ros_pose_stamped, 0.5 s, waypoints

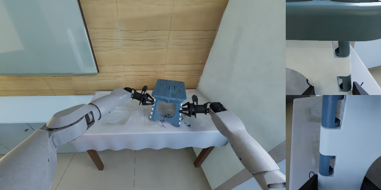R 663 -216 144, 26 93 -25, 96 -27 -1, 40. L 725 -21 163, -27 -93 -25, -96 28 1, 37. Base. Camera 151 60 606, 83 -1 -55, -1 -100 0
right_pose: {position: {x: 0.6632, y: -0.2165, z: 0.1436}, orientation: {x: -0.632, y: -0.475, z: -0.484, w: 0.375}}
right_gripper: {position: 0.0401}
left_pose: {position: {x: 0.7249, y: -0.0213, z: 0.1633}, orientation: {x: 0.476, y: -0.631, z: 0.366, w: 0.492}}
left_gripper: {position: 0.0370}
base: {forward: 0.0000, left: 0.0000, turn_left: 0.000}

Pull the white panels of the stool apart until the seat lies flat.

right_pose: {position: {x: 0.6646, y: -0.2174, z: 0.1435}, orientation: {x: -0.627, y: -0.475, z: -0.493, w: 0.371}}
right_gripper: {position: 0.0689}
left_pose: {position: {x: 0.7261, y: -0.0194, z: 0.1615}, orientation: {x: 0.472, y: -0.630, z: 0.371, w: 0.492}}
left_gripper: {position: 0.0698}
